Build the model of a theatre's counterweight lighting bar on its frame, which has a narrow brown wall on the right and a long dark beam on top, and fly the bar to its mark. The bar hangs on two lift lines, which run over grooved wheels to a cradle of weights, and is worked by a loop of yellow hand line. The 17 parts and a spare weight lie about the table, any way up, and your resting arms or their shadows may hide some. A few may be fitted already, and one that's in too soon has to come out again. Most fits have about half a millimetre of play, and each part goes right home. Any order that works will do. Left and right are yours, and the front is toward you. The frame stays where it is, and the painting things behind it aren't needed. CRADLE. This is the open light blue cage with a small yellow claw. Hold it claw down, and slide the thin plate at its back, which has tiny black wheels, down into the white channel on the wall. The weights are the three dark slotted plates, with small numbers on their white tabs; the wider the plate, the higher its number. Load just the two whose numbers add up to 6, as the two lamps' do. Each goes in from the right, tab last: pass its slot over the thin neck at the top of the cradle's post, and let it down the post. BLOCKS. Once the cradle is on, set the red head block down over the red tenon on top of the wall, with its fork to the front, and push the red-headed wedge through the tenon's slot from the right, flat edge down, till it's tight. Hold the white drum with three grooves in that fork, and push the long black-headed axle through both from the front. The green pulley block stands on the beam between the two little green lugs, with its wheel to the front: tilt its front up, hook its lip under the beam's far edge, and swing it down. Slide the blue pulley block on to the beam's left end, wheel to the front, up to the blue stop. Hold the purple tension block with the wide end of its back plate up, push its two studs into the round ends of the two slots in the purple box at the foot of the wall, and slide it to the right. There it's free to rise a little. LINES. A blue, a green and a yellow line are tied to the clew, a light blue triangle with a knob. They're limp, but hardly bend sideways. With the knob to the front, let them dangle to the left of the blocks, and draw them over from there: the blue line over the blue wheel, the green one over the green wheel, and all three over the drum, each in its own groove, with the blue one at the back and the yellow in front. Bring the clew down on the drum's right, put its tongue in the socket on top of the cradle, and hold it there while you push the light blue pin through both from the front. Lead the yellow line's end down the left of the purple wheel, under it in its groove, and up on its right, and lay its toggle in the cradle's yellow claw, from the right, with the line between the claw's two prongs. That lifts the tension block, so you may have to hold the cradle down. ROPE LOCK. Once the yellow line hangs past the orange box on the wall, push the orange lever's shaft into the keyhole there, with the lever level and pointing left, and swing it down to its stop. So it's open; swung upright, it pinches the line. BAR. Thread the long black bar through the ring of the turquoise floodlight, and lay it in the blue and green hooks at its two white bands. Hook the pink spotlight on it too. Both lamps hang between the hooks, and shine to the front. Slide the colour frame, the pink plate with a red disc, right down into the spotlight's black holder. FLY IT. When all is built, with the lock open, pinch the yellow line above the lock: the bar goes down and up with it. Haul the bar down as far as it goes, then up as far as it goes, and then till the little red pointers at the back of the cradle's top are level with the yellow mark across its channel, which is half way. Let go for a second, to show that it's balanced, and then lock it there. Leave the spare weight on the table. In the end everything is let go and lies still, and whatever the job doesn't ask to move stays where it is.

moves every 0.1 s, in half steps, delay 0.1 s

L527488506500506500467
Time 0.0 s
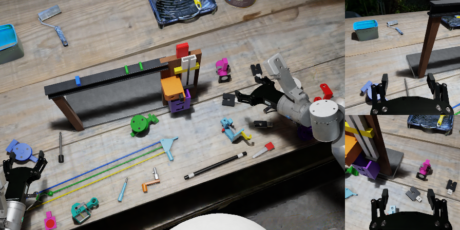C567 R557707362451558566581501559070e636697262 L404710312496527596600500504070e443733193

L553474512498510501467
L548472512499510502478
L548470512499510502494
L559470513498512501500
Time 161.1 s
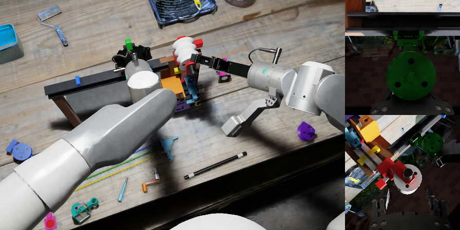C567 R521661355433551554431430481066e631660289 L476671370477555580404500472014e441619258

L499516498
L497518497
L499512498
L499508498
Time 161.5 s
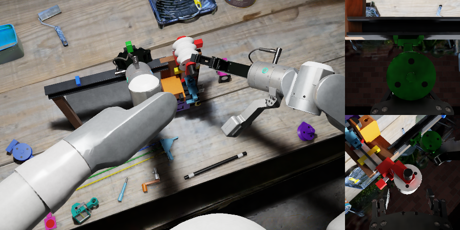C567 R521661355433551554431430481066e631660289 L476673370477555580404500472014e440619258

L498506499
L498506499
L498506499
L498506499
L500506500
L500504500
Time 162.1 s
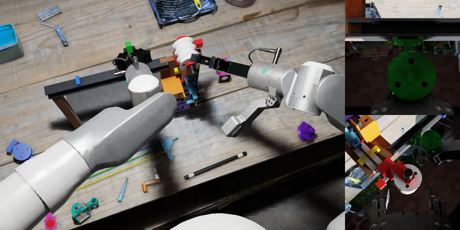C567 R521661355433551554431430481066e631660289 L476673370476555580404500472014e440619258

hold
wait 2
L501502496
L502502494502500501490
L502500492504498501490
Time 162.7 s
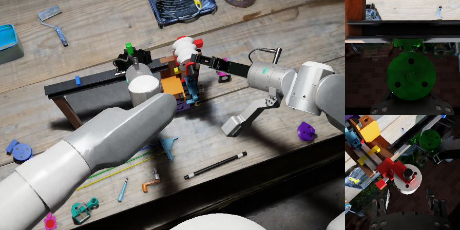C567 R521661355433551554431430481066e631660289 L476674369477555580404500472014e440619258

L503500490504500501490
L503500490504500501490
L503500490504500501490
L502500494
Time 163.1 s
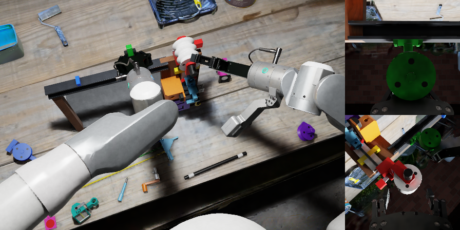C567 R521661355433551554431430481066e631660289 L476673368476552582404500472014e440619258

hold
L501500496504500501490
L502500494506500502490
L502502494508500502490
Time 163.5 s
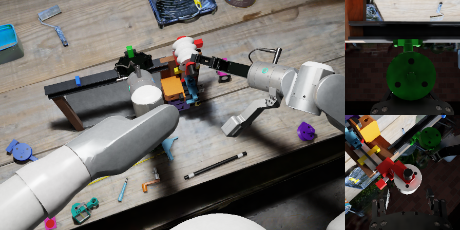C567 R521661355433551554431430481066e631660289 L476673367476550583404500472014e439619257

L502502494508500502490
L502502494508500502490
L502502494508500502490
L502502494508500502490
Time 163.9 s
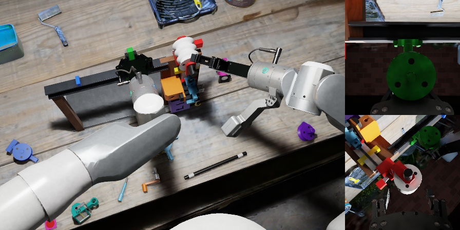C567 R521661355433551554431430481066e631660289 L477674366475545586404500472014e439619257

L502502494508500502490
L502502494508500502490
L502502494508500502490
L502502494507500504490
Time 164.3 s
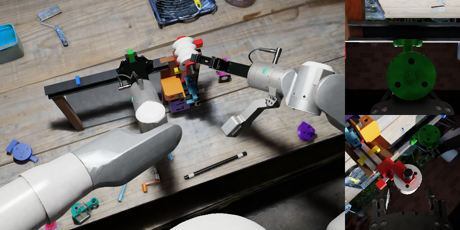C567 R521661355433551554431430481066e631660289 L477674365474540588404501471014e440618257

L502502494507500504490
L501502496
hold
hold
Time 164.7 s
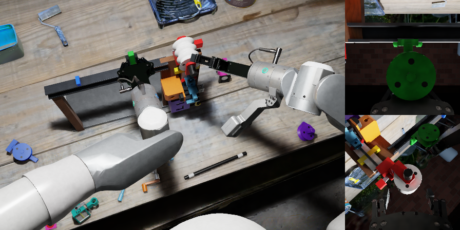C567 R521661355433551554431430481066e631660289 L477674365474537589404500472014e440618257

hold
L501500498500500500519
L500500500500500500519
L500500500500500500515
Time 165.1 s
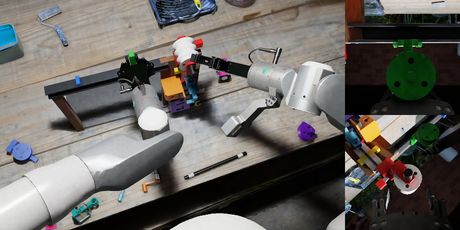C567 R521661355433551554431430481066e631660289 L477674365473537589404500471028e440618257

hold
hold
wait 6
L505486485
L510474467
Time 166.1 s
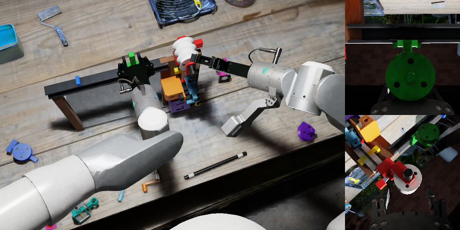C567 R521661355433551554431430481066e631660289 L477674364473538589404500471031e440617256

L513466450
L514466439
L511474457
L498504460499498498500
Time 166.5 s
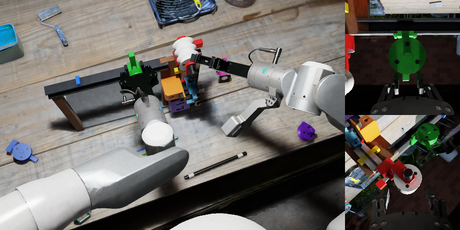C567 R521661355433551554431430481066e631660289 L480668354474537589404500472031e439613251

L488532448495496494500e502478473
L488536448495496496500e508474473
L477534460496494499500
L467548463493492496500
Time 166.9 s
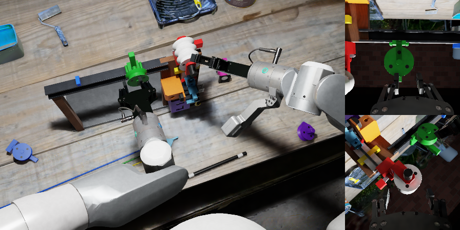C567 R521661355433551554431430481066e631660289 L478674344472541587405502469031e438611247

L458556465492492493500
L455560470490492493500e488498490
L452558473490490493500e492498491
L451550477491490495500
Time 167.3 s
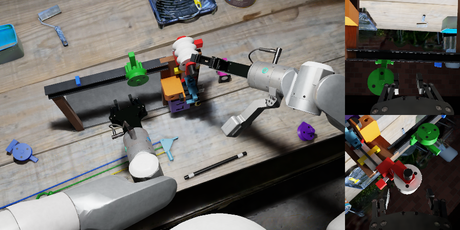C567 R521661355433551554431430481066e631660289 L468687337469548582408504462031e435611246

L471532487495494496500
L467536486493492494500
L455546482492492493500
L446556479490490493500
